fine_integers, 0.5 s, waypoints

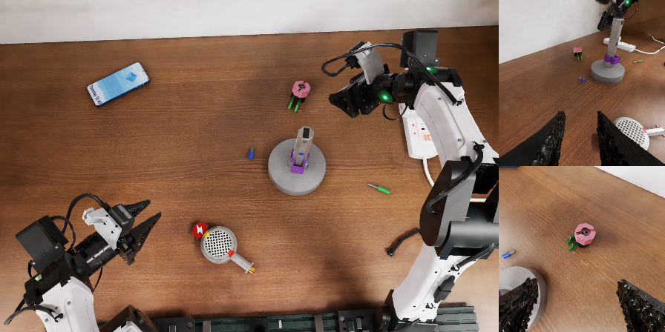R 492 -197 141, 43 55 -72, 65 -74 -17, 72. L 226 213 176, 65 -71 -27, -74 -68 0, 33. Camera 33 24 906, 35 0 -94, -4 -100 -1
49152,-19724,14111,-24451,-8311,-8766,7202,22630,21328,17586,19900,-8722,15122,3304

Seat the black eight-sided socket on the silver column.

53544,-15527,10271,-27014,-3413,-7264,7176,22552,21275,17590,19949,-8732,15237,3358
